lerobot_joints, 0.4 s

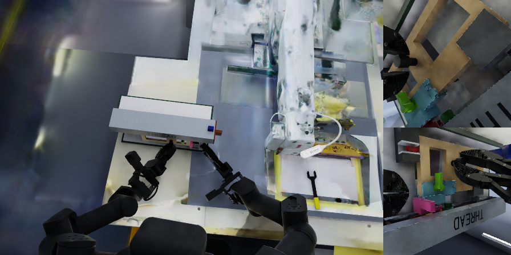R joints -47 -35 106 -68 24 7 -59, 494 -66 141, 72 69 12, -9 -8 99, 0. L joints -17 35 -64 -87 88 -25 9, 496 78 86, 85 -39 -34, -2 -69 72, 26. Camera 62 -41 1441, 37 2 -93, 9 -100 1
{"right_j1.pos": -47.0, "right_j2.pos": -35.2, "right_j3.pos": 105.7, "right_j4.pos": -68.3, "right_j5.pos": 24.2, "right_j6.pos": 6.7, "right_j7.pos": -58.7, "right_grip.pos": 0, "left_j1.pos": -16.6, "left_j2.pos": 35.1, "left_j3.pos": -64.0, "left_j4.pos": -86.7, "left_j5.pos": 88.2, "left_j6.pos": -24.8, "left_j7.pos": 9.1, "left_grip.pos": 25}

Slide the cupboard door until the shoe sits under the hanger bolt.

{"right_j1.pos": -46.1, "right_j2.pos": -36.2, "right_j3.pos": 106.1, "right_j4.pos": -67.6, "right_j5.pos": 24.4, "right_j6.pos": 6.7, "right_j7.pos": -59.9, "right_grip.pos": 0, "left_j1.pos": -16.5, "left_j2.pos": 35.1, "left_j3.pos": -64.0, "left_j4.pos": -86.7, "left_j5.pos": 88.1, "left_j6.pos": -25.1, "left_j7.pos": 9.5, "left_grip.pos": 24}
